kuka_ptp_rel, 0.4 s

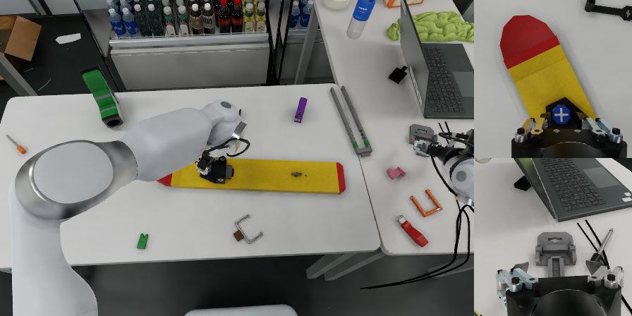R joints -7 19 -43 74 98 -24 22, 645 -571 52, 68 -20 -71, -29 -96 0, 90. L joints 141 80 -76 -67 150 -17 -61, 588 114 38, 8 13 -99, 87 -50 0, 37. Camera 168 37 896, 47 -1 -88, -3 -100 0

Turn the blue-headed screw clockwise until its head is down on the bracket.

L: PTP_REL {A1 -0.17, A2 1.19, A3 0.90, A4 0.35, A5 -1.11, A6 -2.47, A7 0.02}
L: GRIP(37.6)
